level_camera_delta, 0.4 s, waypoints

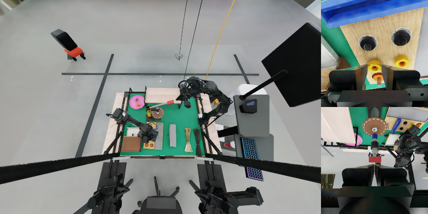R 131 627 346, -74 67 -7, 9 0 -100, 0. L -141 991 75, -11 91 -40, 96 -1 -28, 25. Camera 1024, 0 91 41, 100 0 0

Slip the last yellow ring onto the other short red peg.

R499501500499501500500 L499500500500500500515
